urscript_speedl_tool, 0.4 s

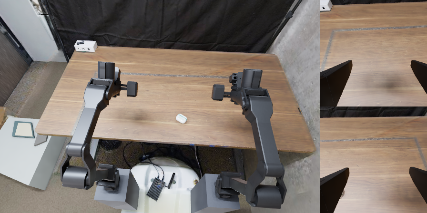R 303 616 490, 4 65 76, 100 1 -7, 86. L -182 635 530, 6 69 72, 100 1 -10, 86. Camera 898, 0 83 55, 100 0 0

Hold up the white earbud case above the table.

speedl(in_tool([0.000, 0.000, 0.000, 0.00, 0.00, 0.00]), a=5) # right
rq_move(0) # right
speedl(in_tool([-0.050, 0.252, 0.181, -0.34, -0.54, 0.37]), a=5) # left
rq_move(0) # left
